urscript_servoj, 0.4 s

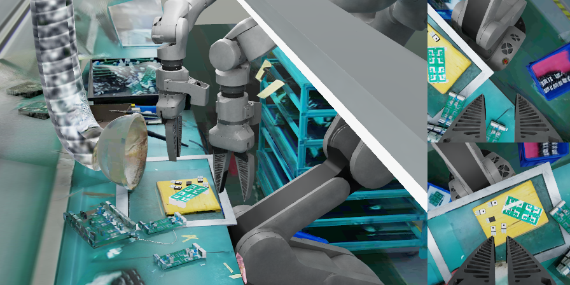R joints 19 -3 -131 -51 31 20 68, 581 -17 110, 0 0 -100, 54 84 0, 23. L joints -38 40 147 -86 -16 -26 -57, 516 266 117, -2 -1 -100, -58 81 0, 63. Camera 1037 1665 815, -30 -88 -36, -95 32 0
servoj([0.3380, -0.0548, -2.2934, -0.8977, 0.5360, 0.3438, 1.1906]) # right
rq_move(205) # right
servoj([-0.6610, 0.7039, 2.5702, -1.5048, -0.2760, -0.4489, -1.0022]) # left
rq_move(122) # left

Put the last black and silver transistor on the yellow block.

halt
